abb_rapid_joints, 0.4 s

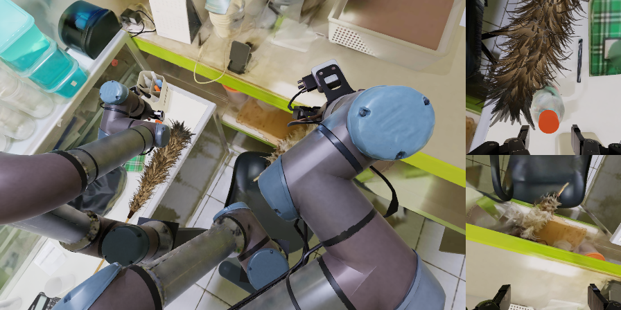R joints 44 -126 109 -94 -71 -40, 372 -282 578, 48 -3 -88, 4 100 -1, 87. L joints 87 -76 130 -155 -89 -4, 493 320 175, 20 0 -98, -2 100 0, 51. Camera 106 -146 1077, 28 11 -95, 15 -99 -7
T_ROB_R: MoveAbsJ [43.6,-126.4,109.4,-94.3,-71.3,-39.9], vmax, fine, tool0;
T_ROB_R: g_MoveTo 87.0;
T_ROB_L: MoveAbsJ [86.8,-76.2,129.6,-154.6,-88.9,-3.7], vmax, fine, tool0;
T_ROB_L: g_MoveTo 51.0;

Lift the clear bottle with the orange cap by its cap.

T_ROB_L: MoveAbsJ [86.6,-71.7,130.9,-160.4,-88.9,-3.8], vmax, fine, tool0;
T_ROB_L: g_MoveTo 50.2;
